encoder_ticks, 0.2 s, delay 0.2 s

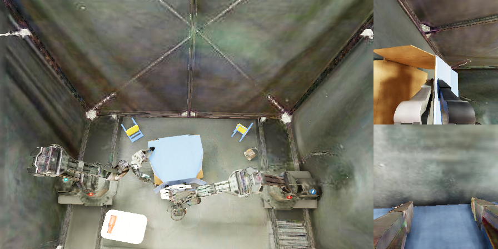R joints 8 43 -20 -22 67 -82, 2 64 13, 34 5 -94, -15 99 0, 52. L joints 4 -15 74 -49 -51 123, 160 182 155, 64 -71 -28, 7 -32 95, 2. Camera -234 23 1239, 44 -1 -90, 2 -100 1
2136,2538,1819,1798,2812,1116,52,2099,1874,2890,1494,1466,3447,2

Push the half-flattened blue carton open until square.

2136,2538,1819,1798,2812,1116,52,2094,1886,2888,1495,1464,3460,0
